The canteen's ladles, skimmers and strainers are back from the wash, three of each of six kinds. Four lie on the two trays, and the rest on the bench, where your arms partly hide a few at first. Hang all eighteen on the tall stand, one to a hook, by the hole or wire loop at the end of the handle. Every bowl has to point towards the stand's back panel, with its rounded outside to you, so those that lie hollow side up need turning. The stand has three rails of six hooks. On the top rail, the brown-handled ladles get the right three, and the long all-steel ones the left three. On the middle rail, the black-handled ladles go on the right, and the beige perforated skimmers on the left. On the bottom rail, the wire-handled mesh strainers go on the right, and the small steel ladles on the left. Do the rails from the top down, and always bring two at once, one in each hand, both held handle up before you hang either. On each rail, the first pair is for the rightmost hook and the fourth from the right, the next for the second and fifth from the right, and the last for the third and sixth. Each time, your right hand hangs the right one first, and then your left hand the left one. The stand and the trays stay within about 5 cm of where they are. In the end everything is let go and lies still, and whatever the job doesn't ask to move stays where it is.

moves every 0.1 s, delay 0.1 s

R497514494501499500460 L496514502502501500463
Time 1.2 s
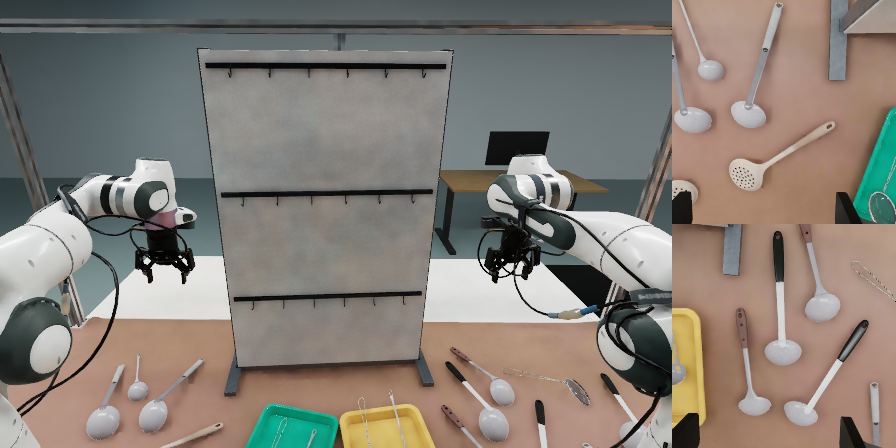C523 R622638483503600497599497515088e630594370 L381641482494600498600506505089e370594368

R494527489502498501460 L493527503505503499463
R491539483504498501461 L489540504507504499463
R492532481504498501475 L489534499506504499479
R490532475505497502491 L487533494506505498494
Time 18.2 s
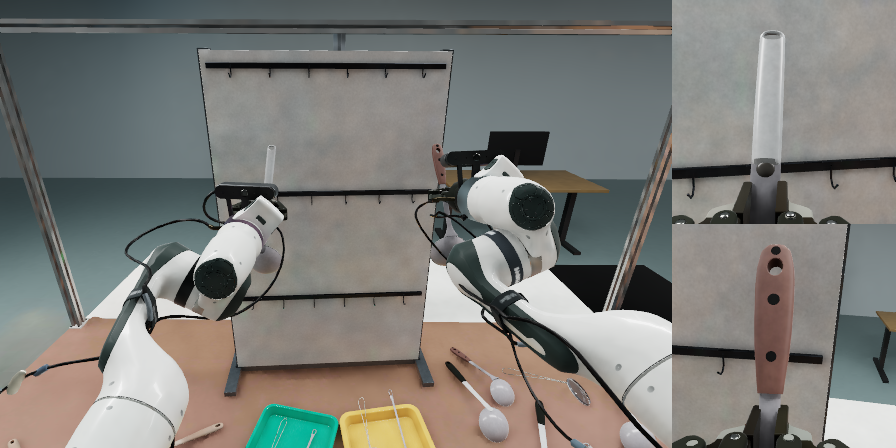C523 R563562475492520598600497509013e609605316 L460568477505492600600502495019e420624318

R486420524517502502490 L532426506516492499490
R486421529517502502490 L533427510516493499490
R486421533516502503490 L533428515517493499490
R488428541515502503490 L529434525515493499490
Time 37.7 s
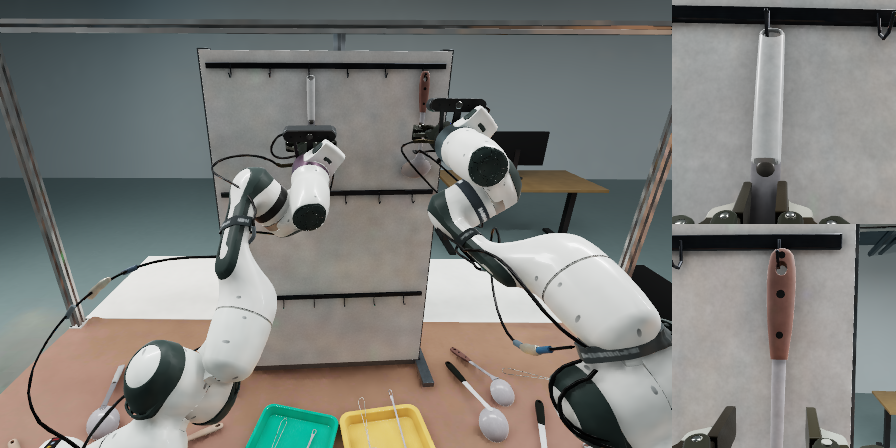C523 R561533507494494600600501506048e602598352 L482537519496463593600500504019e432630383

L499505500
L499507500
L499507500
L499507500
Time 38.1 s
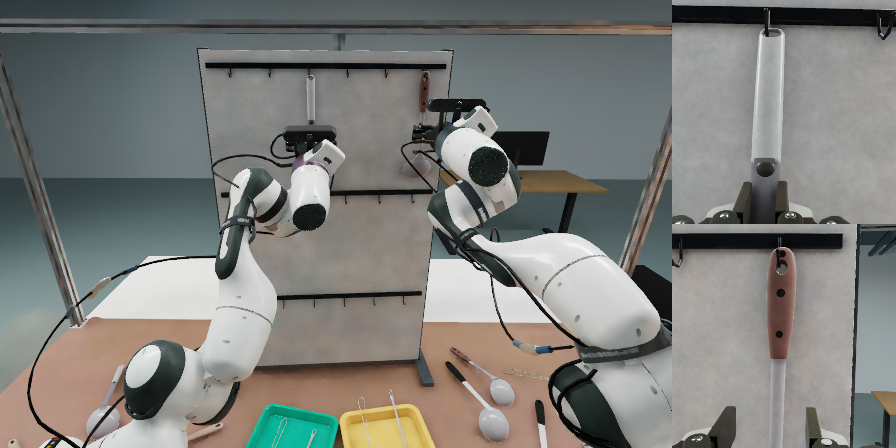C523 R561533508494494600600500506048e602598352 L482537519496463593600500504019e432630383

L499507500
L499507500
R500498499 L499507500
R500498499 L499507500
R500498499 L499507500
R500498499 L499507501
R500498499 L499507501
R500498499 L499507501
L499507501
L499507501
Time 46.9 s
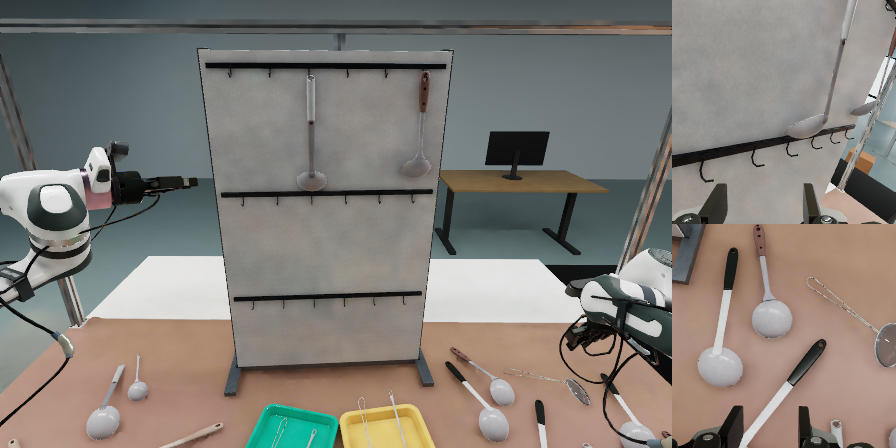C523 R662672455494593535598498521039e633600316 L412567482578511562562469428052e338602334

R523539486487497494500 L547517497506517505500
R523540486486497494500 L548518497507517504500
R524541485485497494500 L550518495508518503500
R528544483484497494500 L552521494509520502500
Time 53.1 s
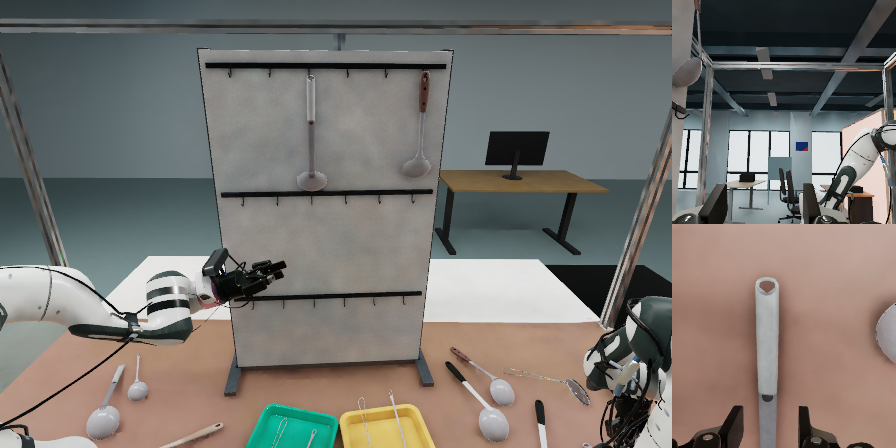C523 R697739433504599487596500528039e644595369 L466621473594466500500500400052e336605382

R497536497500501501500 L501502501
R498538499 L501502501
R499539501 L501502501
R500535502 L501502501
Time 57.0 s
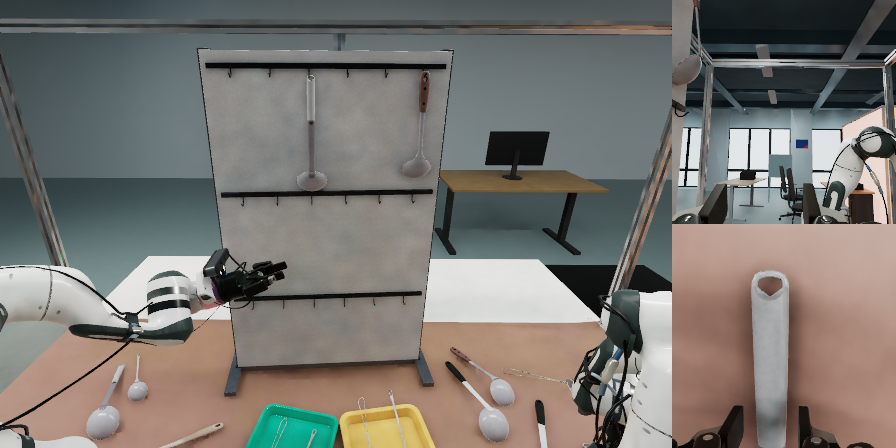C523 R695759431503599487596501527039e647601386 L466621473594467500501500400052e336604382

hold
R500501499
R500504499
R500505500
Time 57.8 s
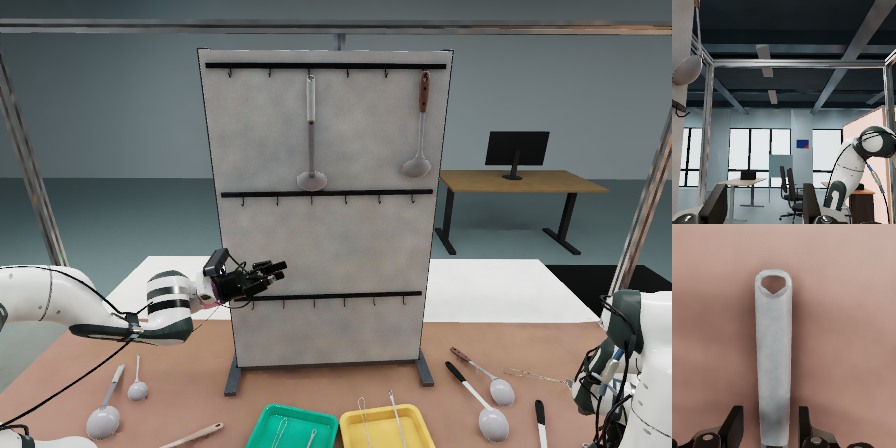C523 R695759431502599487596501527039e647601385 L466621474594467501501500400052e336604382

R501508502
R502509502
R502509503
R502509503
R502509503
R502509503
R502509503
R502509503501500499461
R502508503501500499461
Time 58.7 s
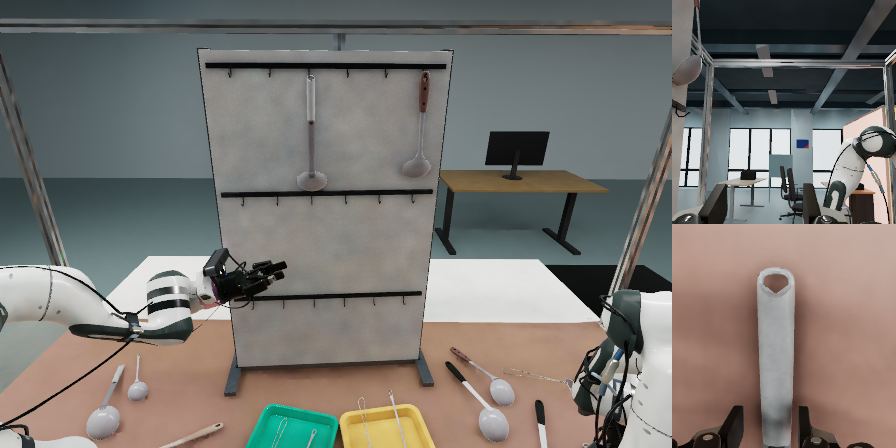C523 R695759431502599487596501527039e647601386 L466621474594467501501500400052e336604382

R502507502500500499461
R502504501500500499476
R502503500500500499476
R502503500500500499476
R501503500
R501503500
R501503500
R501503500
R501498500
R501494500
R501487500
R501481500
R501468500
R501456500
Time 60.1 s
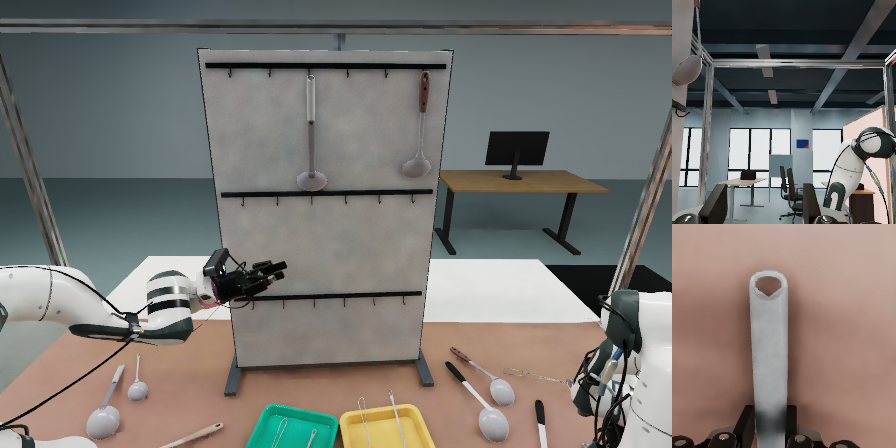C523 R695760432503599488596500527024e647600385 L466621474594467501501500400052e336604382

R500445499
R498439499
R497450498
R497464497
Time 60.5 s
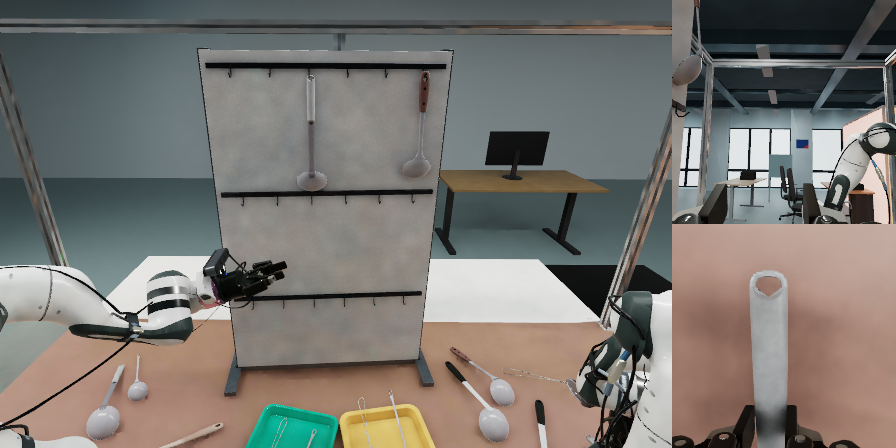C523 R696749433503599489596500528024e646598378 L466621474594467501501500400052e336604382

R497477495
R497486493
R497489492
R497489493
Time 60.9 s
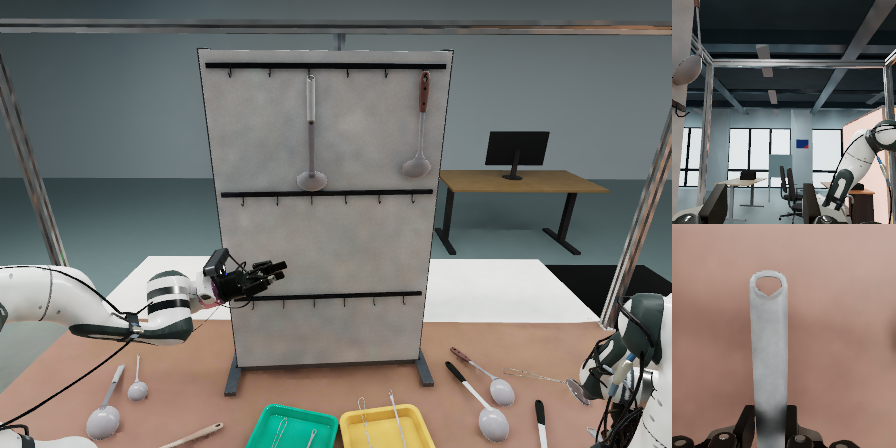C523 R696746433503599489596500527024e645596373 L466621474594467501501500400052e336604382

R497488495
R498489497
R498492498
R499496498
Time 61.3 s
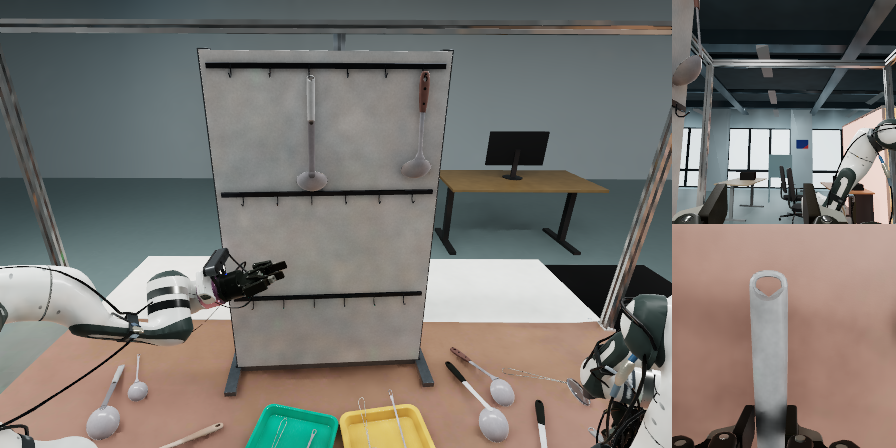C523 R695743432504599487596500527024e644595371 L466621474594467501501500400052e336604382

hold
R500502500
R501503501
R502502502
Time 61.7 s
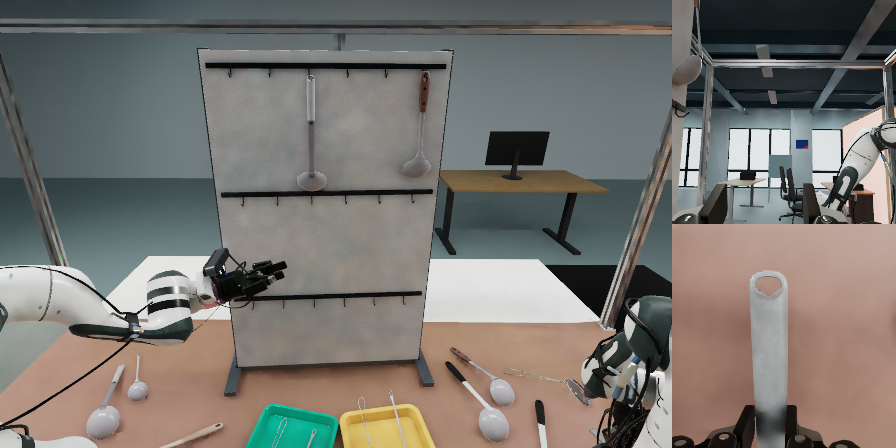C523 R695743431503599488596500527024e644595369 L466621474594467501501500400052e336604382

R502502502
R502502502
R502502502
R502502502
R502502502
R502502502
R502502502
R502502502
R502502502
R502502502
R502502502
R501501502
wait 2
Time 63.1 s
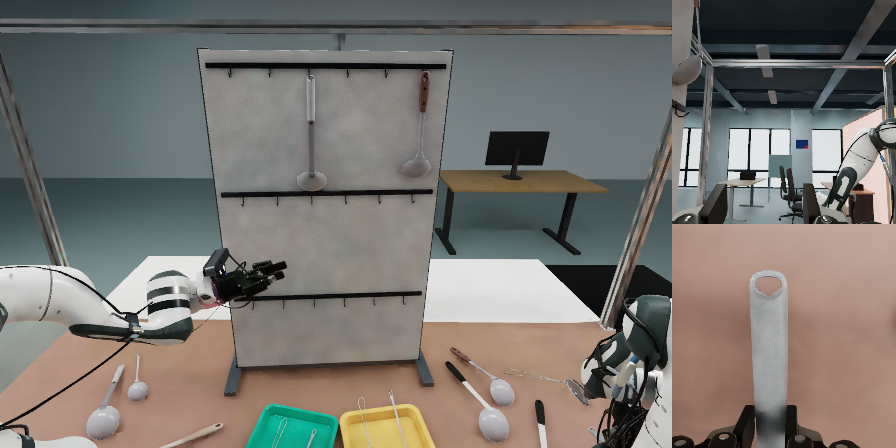C523 R695743431504599487596500527024e644595370 L466621474594467501501500400052e336604382

R497484501501500501490
R494469501501499502490
R479454504504497506490
R463441504506496509490
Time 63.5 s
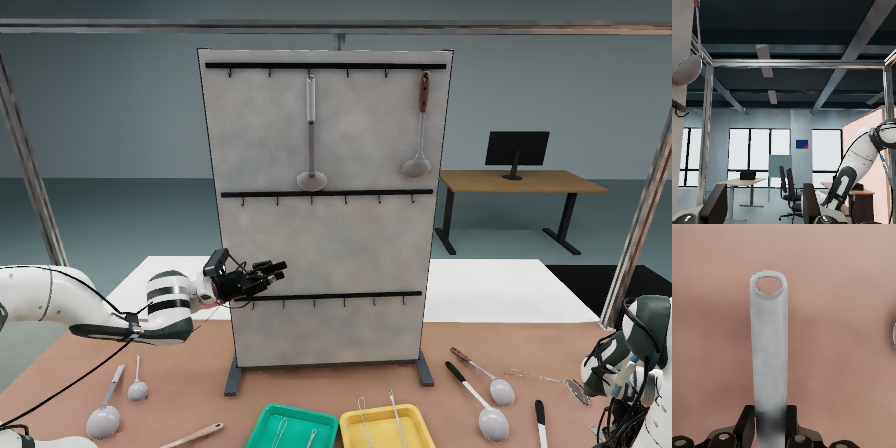C523 R695740433503599487596500527024e643594367 L466621474594467501501500400052e336604382

R445436505510493513490
R431437506512492517490
R442454501510493515490
R438459499511492516490
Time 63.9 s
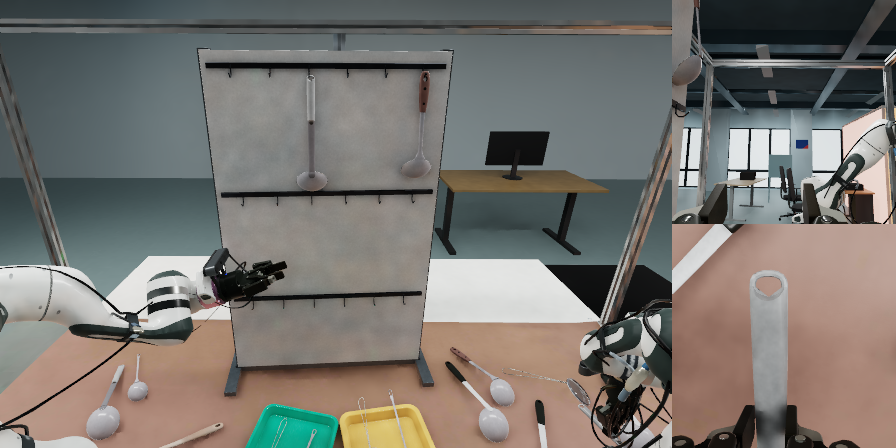C523 R683724438495600495594507532024e640593354 L466621474594467501501500400052e336604382

R435461500511491517490
R426458503512490519490
R421453505513490520490
R439462501511492515490
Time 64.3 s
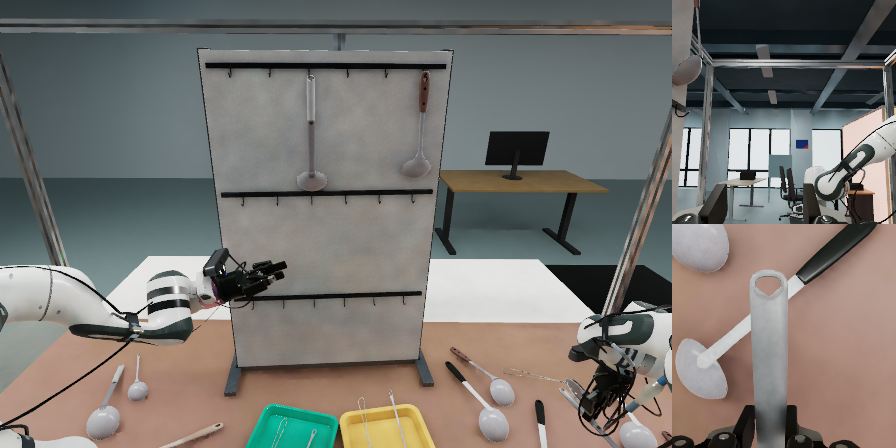C523 R667714441481598503590516540024e639593341 L466621474594467501501500400052e336604382

R439461500512492516490
R436460500512491517490
R428455502513490519490
R423450503514489520490
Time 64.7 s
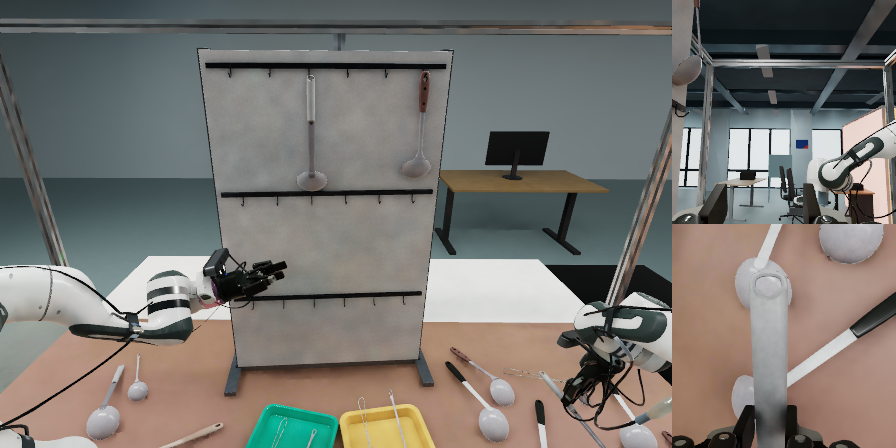C523 R652704445469595511585522547024e640595332 L466621474594467501501500400052e336604382

R421448504515489521490
R421447503515489521490
R422448502515489521490
R423448501515488521490
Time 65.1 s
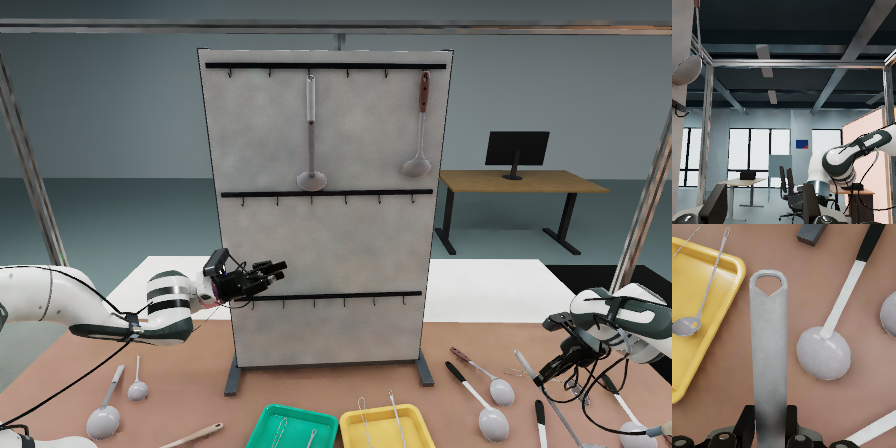C523 R632691450453586519576529558024e643598325 L466621474594467501501500400052e336604382

R424448501514488521490
R425448502514489521490
R427447503515489521490
R429445506515490520490
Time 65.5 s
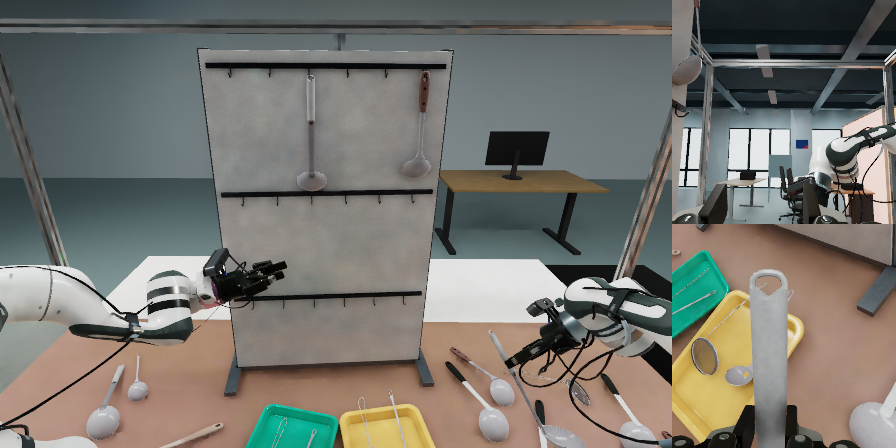C523 R611678453437575522565534568024e648600322 L466621474594467501501500400052e336604382

R431444508516490520490
R431443509515490520490
R432443509515490520490
R433444510515490520490
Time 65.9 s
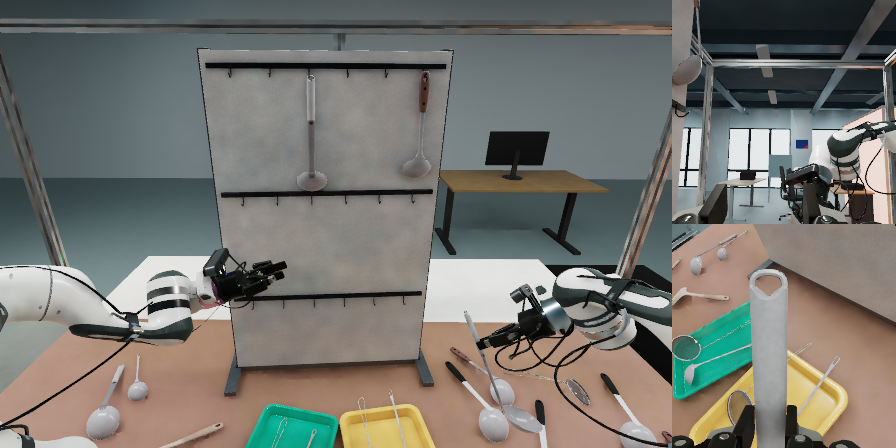C523 R590665456424561524552534578024e654600324 L466621474594467501501500400052e336604382

R435444511515491520490
R436446513514491520490
R436448515513491520490
R436450518513491519490
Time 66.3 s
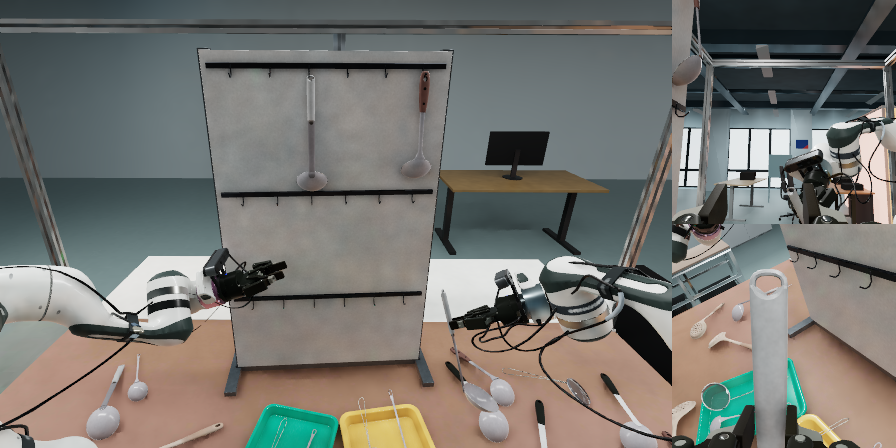C523 R571650458412542523538531587024e658600330 L466621474594467501501500400052e336604382

R436451520513491518490
R435451522513492518490
R435450523513492518490
R435450523513493518490
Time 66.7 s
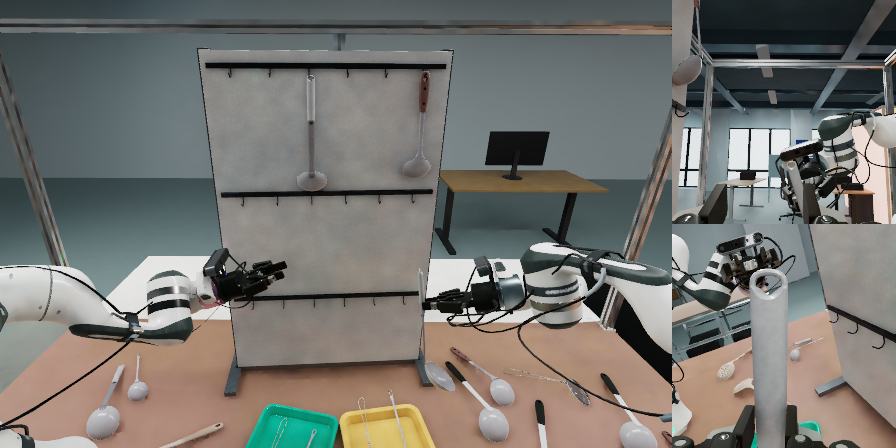C523 R551637462405524518525526593024e657597341 L466621474594467501501500400052e336604382

R436449522513492518490
R436447521514492518490
R436447521514492518490
R436447521513492518490
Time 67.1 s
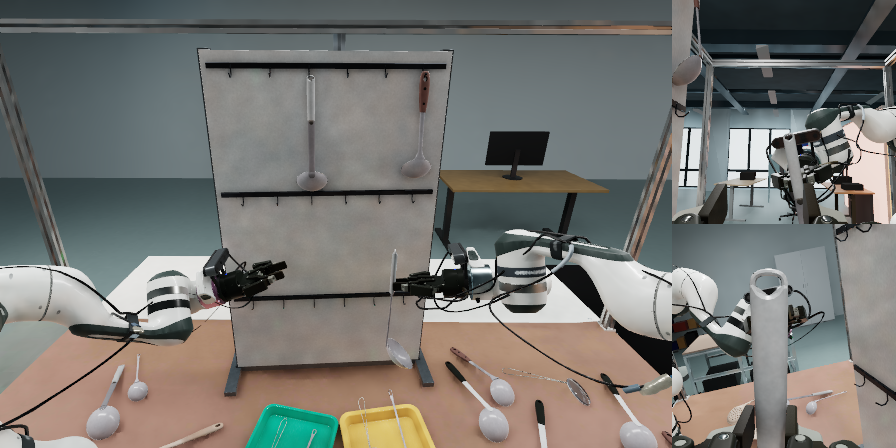C523 R532624466401508512513517598024e648594353 L466621474594467501501500400052e336604382

R442453520512493516490
R449458519510494514490
R454462518509496513490
R469468515507498511490
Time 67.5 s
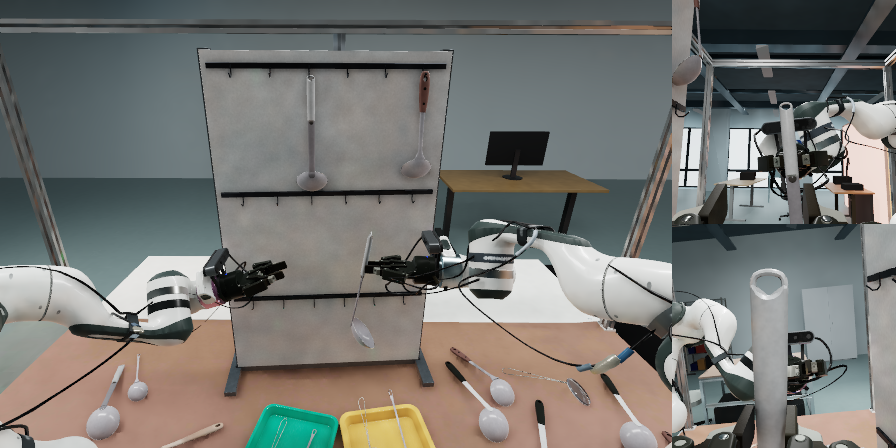C523 R515615469400495504504510599024e636593362 L466621474594467501501500400052e336604382

R470468513507498510490
R471468511506498510490
R470467510506498510490
R476472509505499509490
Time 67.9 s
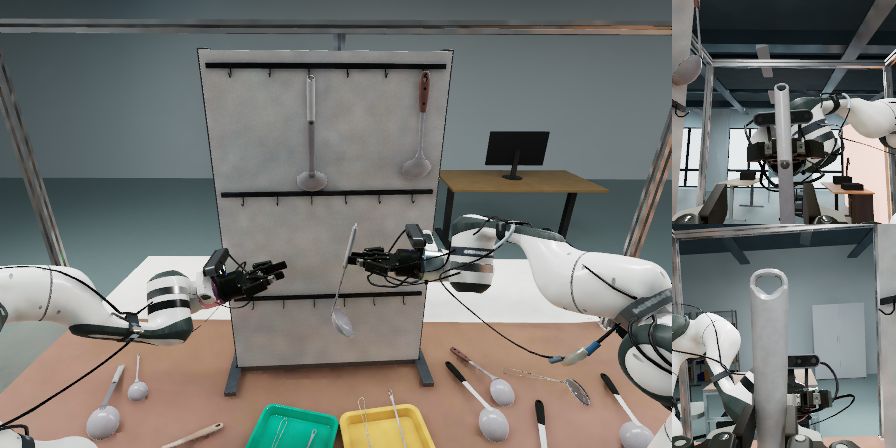C523 R505610471401490501500506600024e628594367 L466621474594467501501500400052e336604382

R478477508505500507490
R481479507504500507490
R484479506504501507490
R486479506503501506490
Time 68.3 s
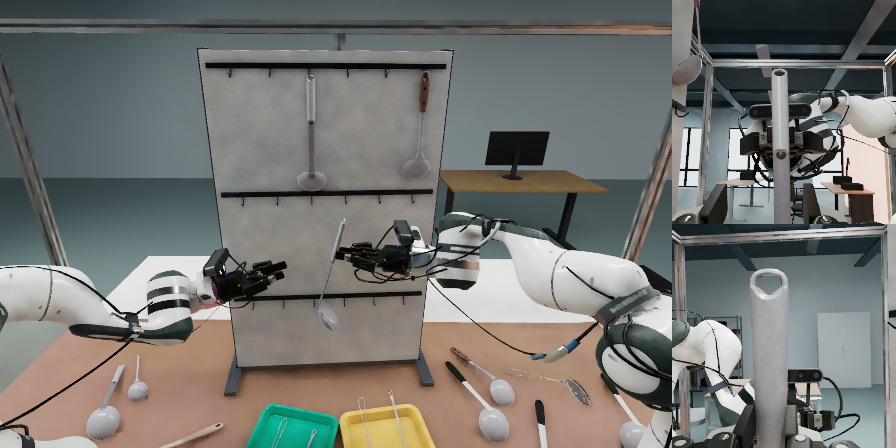C523 R498608472401488499499504600024e622595370 L466621474594467501501500400052e336604382

R489480506503501506490
R491480506503501506490
R492481506502501506490
R493481506502501506490
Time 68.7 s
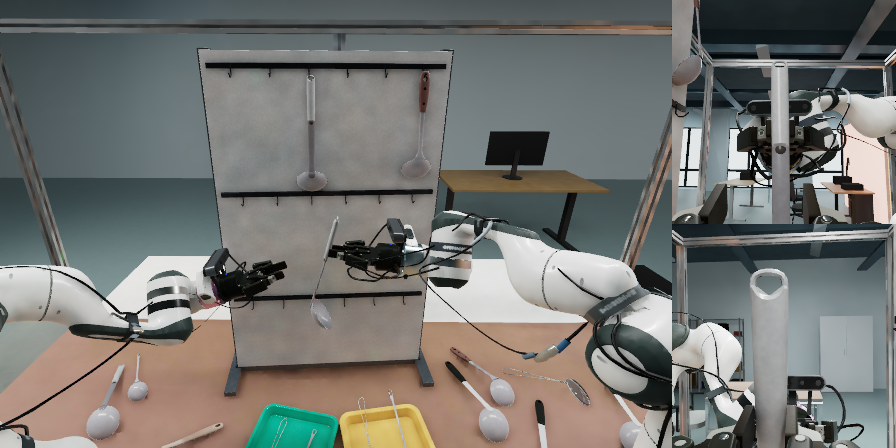C523 R494606472401487498498503600024e619595371 L466621474594467501501500400052e336604382

R493481506502501506490
R495482506502502505490
R498483506502502505490
R500483506502502505490
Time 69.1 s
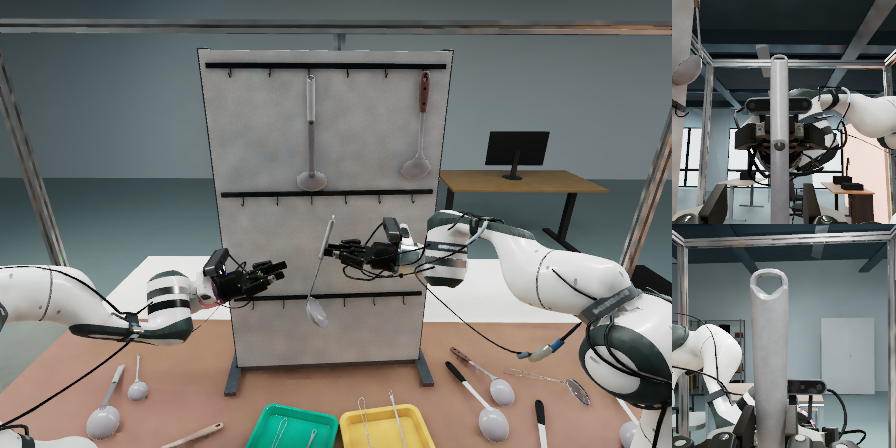C523 R492606472401487498498502600024e618596371 L466621474594467501501500400052e336604382

R502484506502502505490
R502484506501502505490
R502484506501502505490
R502487505502502504490
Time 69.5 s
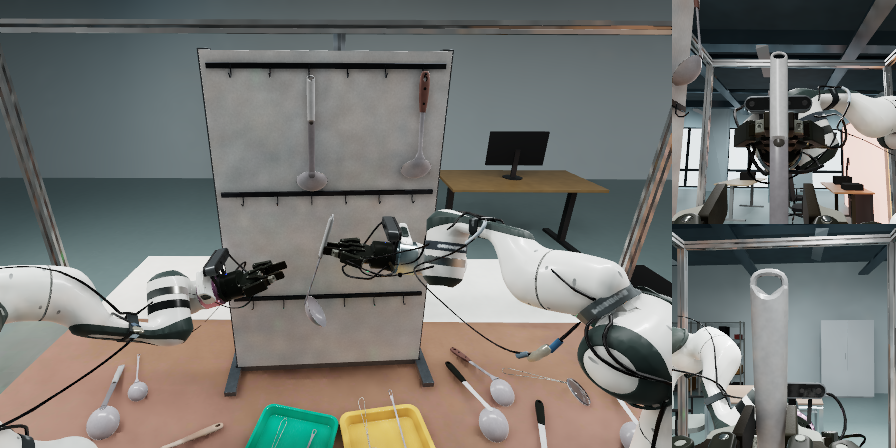C523 R492604473401484499498502600024e618596372 L466621474594467501501500400052e336604382

R502492504502501503490
R502496503
R502500502
hold
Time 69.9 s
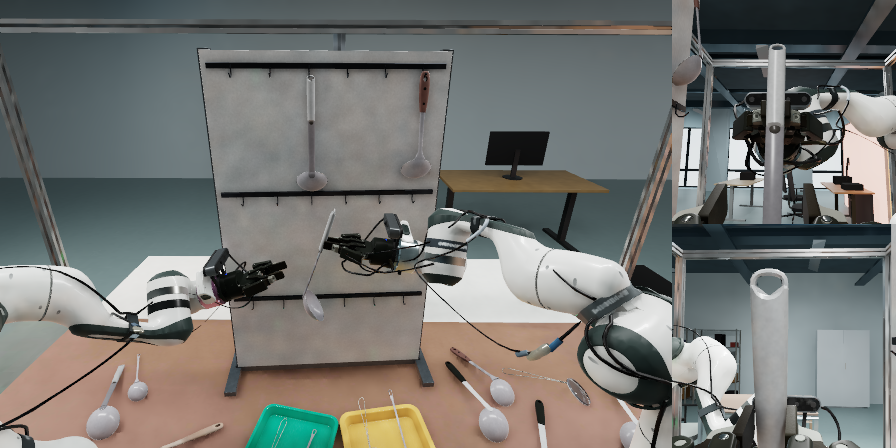C523 R492601474402482500500501600024e618596372 L466621474594467501501500400052e336604382

hold
hold
hold
hold
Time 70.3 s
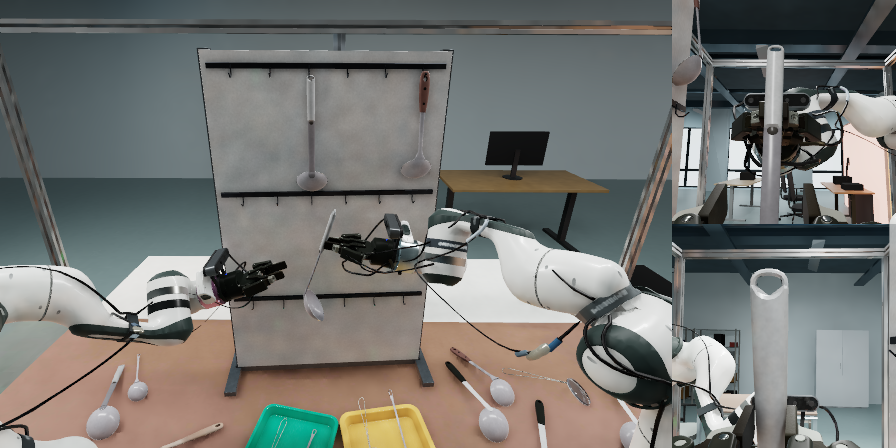C523 R492602474402482499499500600024e617596372 L466621474594467501501500400052e336604382

hold
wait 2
L514495500
L528490500
L529490501
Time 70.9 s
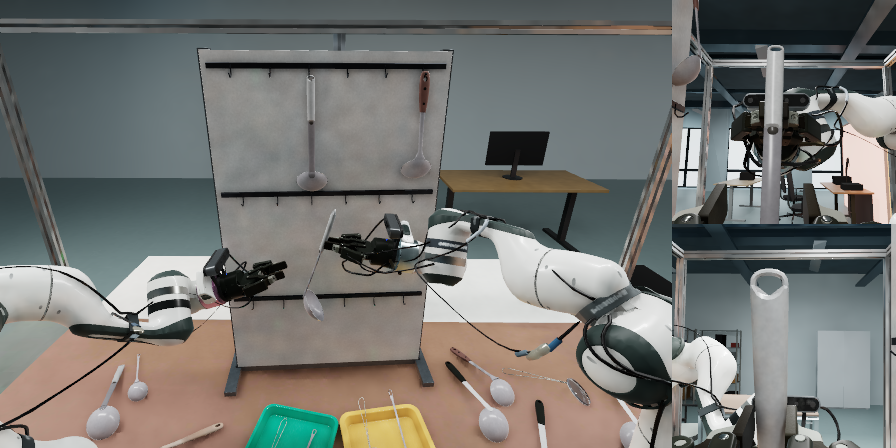C523 R492602474402482499499500600024e617596372 L468620473594466500500500400052e337604382

L537489503
L538490506
L532492507500497501500
L530493508500497501500
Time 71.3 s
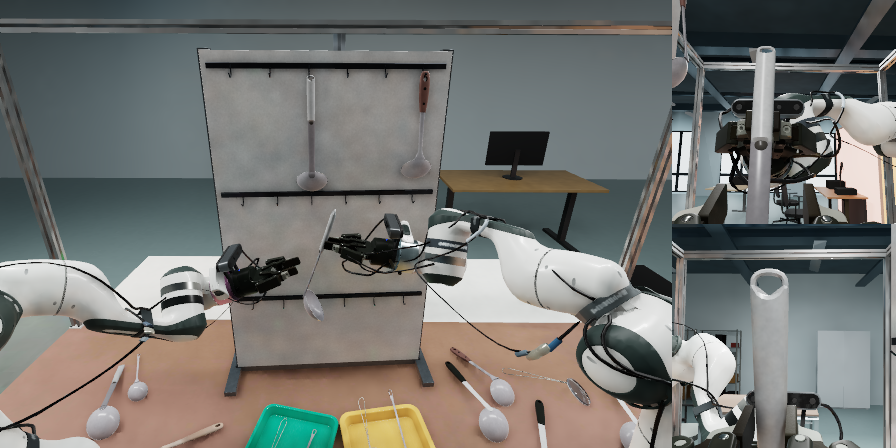C523 R492602474402482499499500600024e617596372 L478616472594466498498500400052e343602384

L525494508500497501500
L521495509500496501500
L515497509499496501500
L512498508499496501500
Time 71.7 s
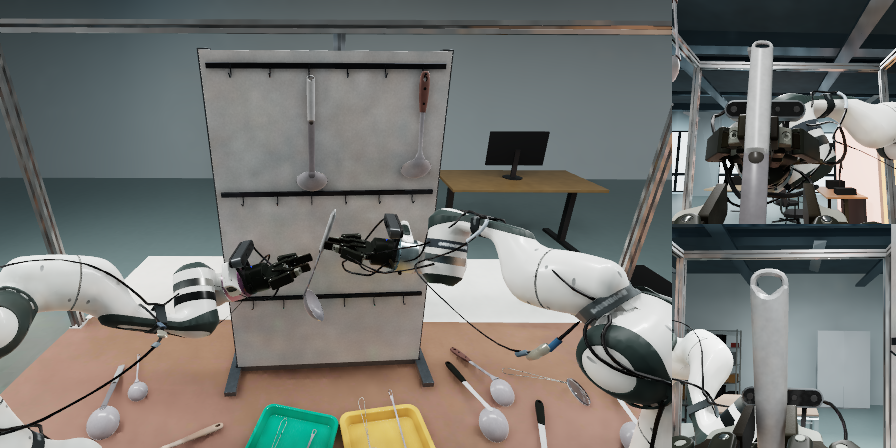C523 R492602474402482499499500600024e617596372 L485614472594466498498500400052e349601385

L511499508499497501500
L510499508499497500500
L511499508499497500500
L511499507499497501500
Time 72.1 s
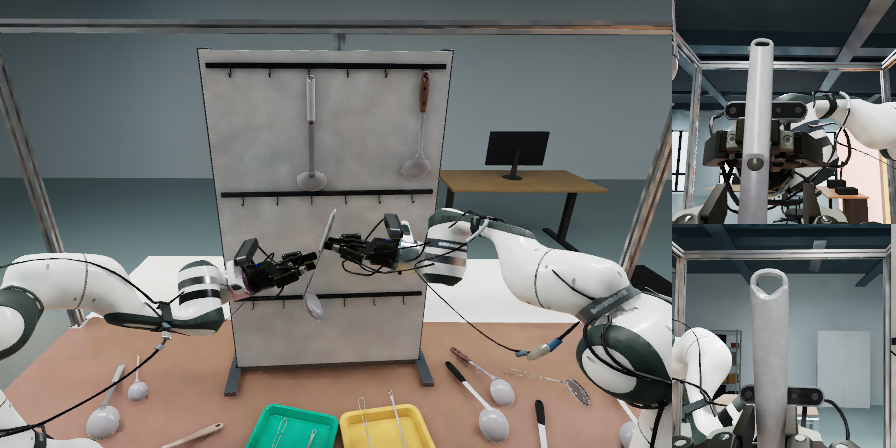C523 R492602474402482499499500600024e617596372 L488613472594466498498500400052e351600385

L511499507499497501500
L509499507499497501500
L507501508499496501500
L504502508499496501500
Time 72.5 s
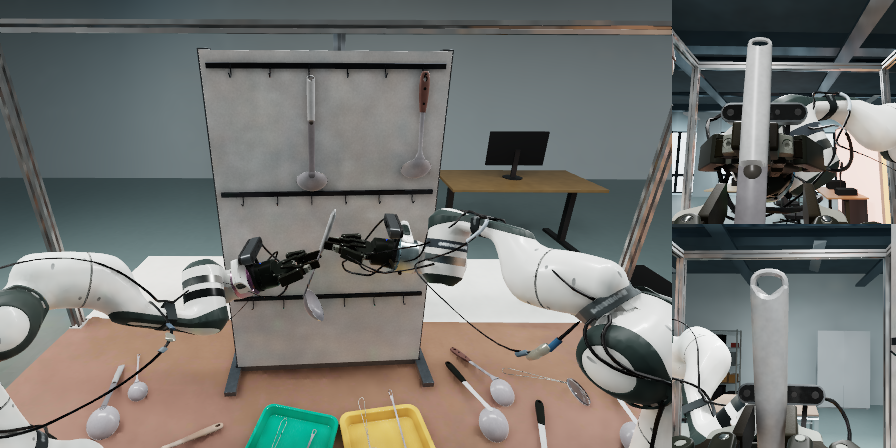C523 R492602474402482499499500600024e617596372 L490612472594466497498501400052e353600386

L502503508499496501500
L501503508499497501500
L501502508499497500500
L501502506
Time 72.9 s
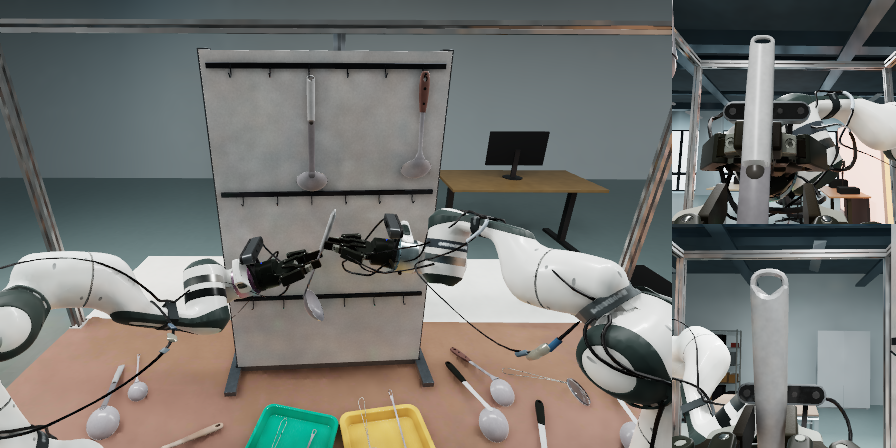C523 R492602474402482499499500600024e617596372 L490612473594466499499500400052e354600386

L502501503
hold
hold
hold
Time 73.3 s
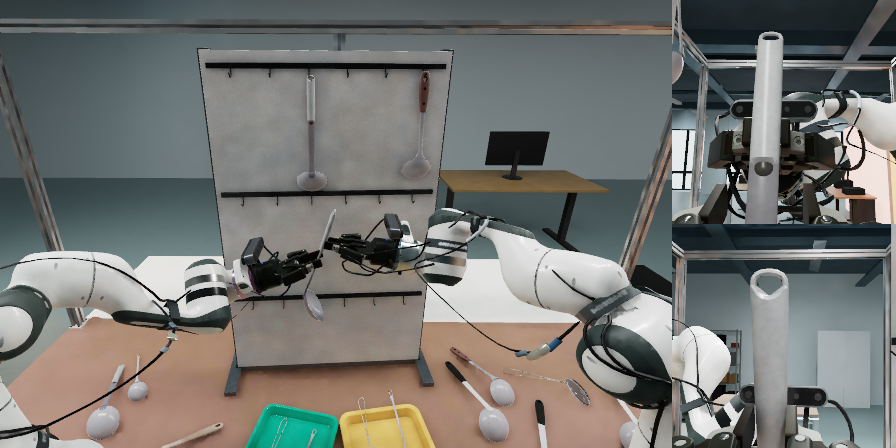C523 R492602474402482499499500600024e617596372 L491613474594466501501500400052e354600386

L499500500500500500460
L499500500500500500460
L499500500500500500460
L499500500500500500465
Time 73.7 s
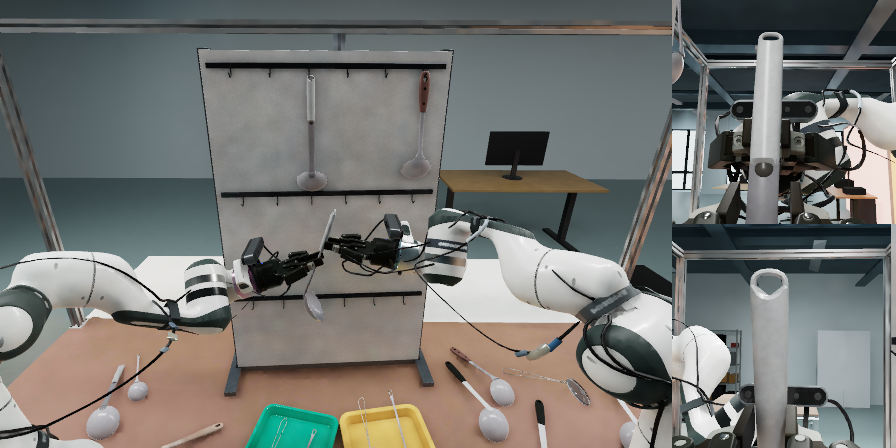C523 R492602474402482499499500600024e617596372 L491613474594466501501500400020e354600386

L499500500500500500480
L499500500500500500481
L499500500500500500481
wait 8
R500499500500500500527
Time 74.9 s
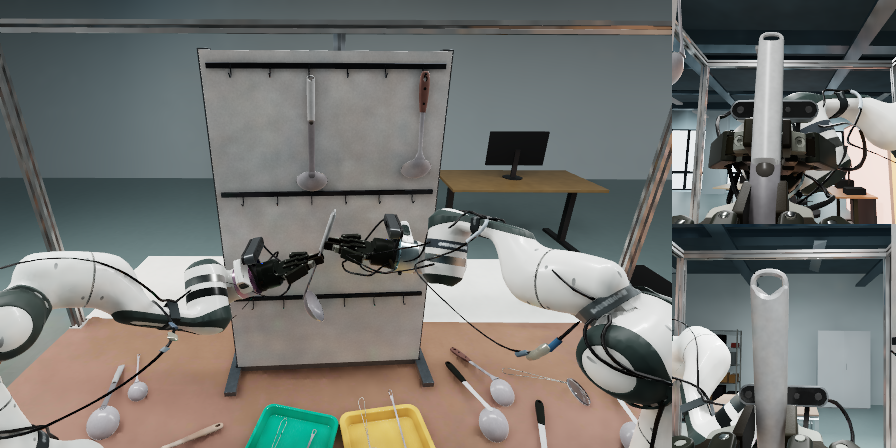C523 R492602474402482499499500600024e617596372 L491613474594466501501500400019e354600386

R500499500500500500527
R500499500500500500527
R500499500500500500520
R500499500500500500508 L501499497
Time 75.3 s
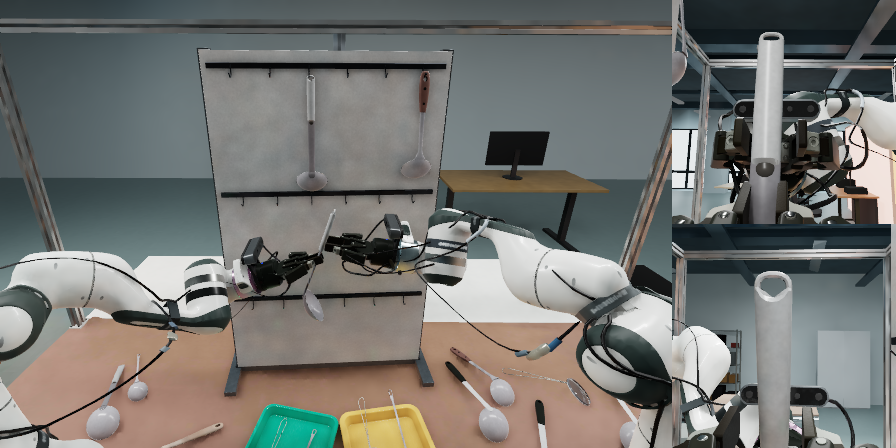C523 R492602474402482499499500600051e617596372 L490613474594467501501500400019e354600386

L501499497
L502499496
L501499497
L501499498
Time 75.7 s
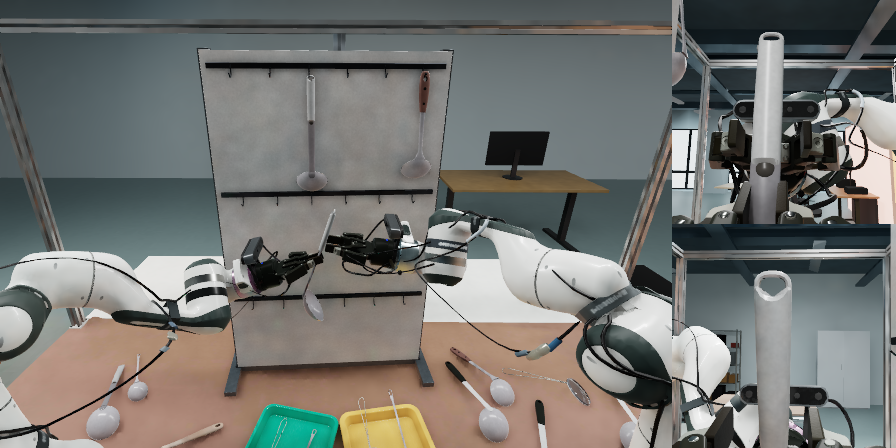C523 R492602474402482499499500600051e617596372 L491613474594467501501500400019e354600386

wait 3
R511502500
R522504500
R533507500
R541510497
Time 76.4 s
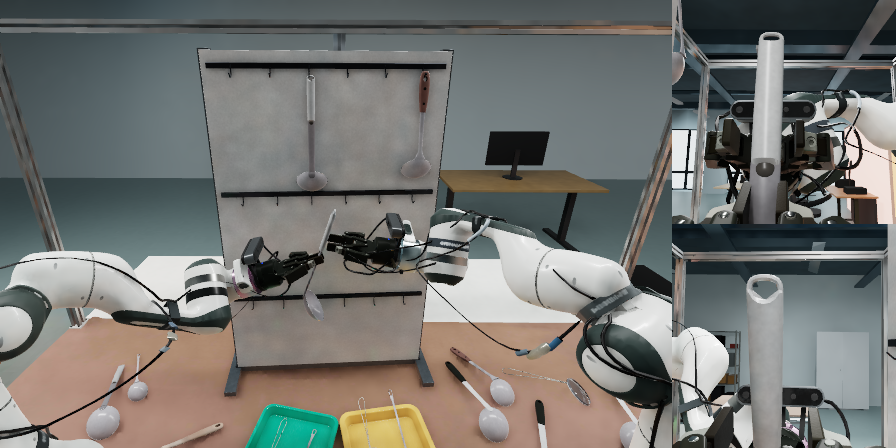C523 R495601475402481500500500600051e619596372 L491613474594467501501500400019e354600385

R544514494499500498500 L480492508496498505490
R544517492499500497500 L460484517491496510490
R544522491499501495500 L443477525488494514490
R546526492498502494500 L432471528487493515490
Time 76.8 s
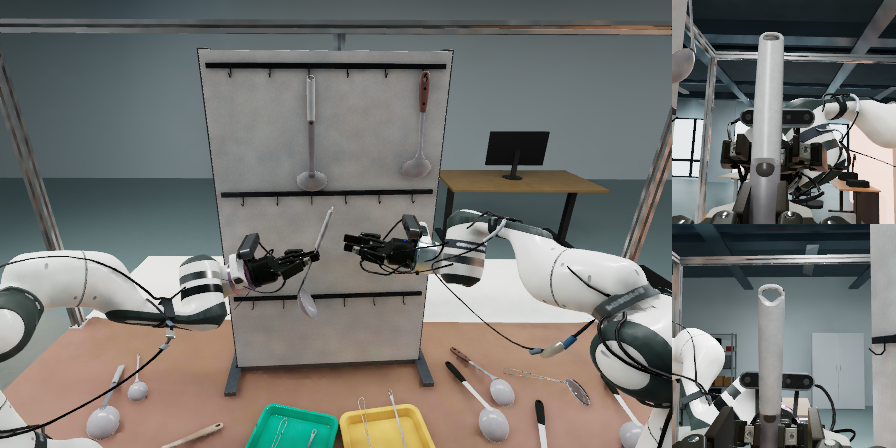C523 R507604477402481502502502600051e625594369 L484611478597475506504494400019e351599381

R549534495497505491500 L427465528487491514490
R551540497495507490500 L425460525487489513490
R552545500493509488500 L425457523487487511490
R552547500492510487500 L425456521488485510490
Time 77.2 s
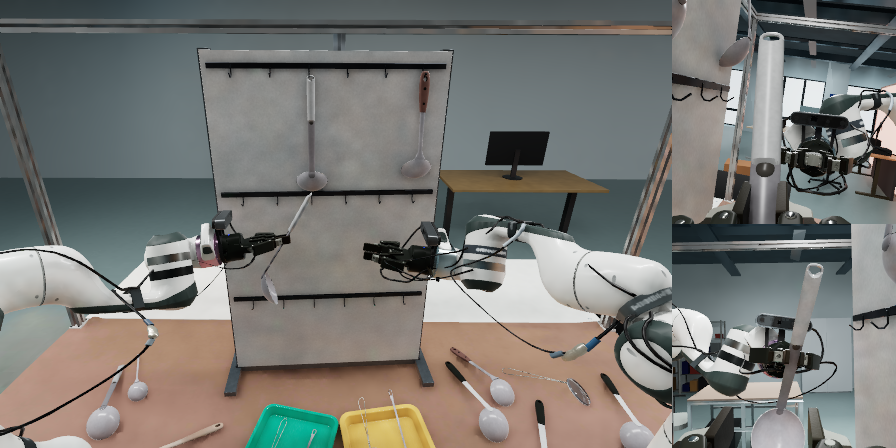C523 R521613479401489509508505600051e632593365 L463601488598493518517484403019e344598371

R552548500491510486500 L427456518489483509490
R551548501491510486500 L429457517490481509490
R551547501491511486500 L431455514491479507490
R550547501491511486500 L432454512492477506490
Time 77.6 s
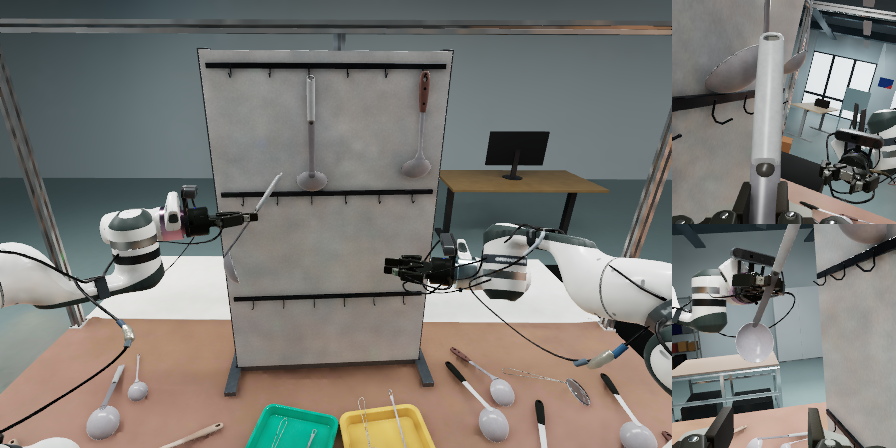C523 R536626482402502520520512597051e639593360 L440588494593505536536477410019e340599360

R550547501491511486500 L434451508494476504490
R549546501491511486500 L435449504495475503490
R549546501491511486500 L437445499496475501490
R549545502492511486500 L438444496498474500490
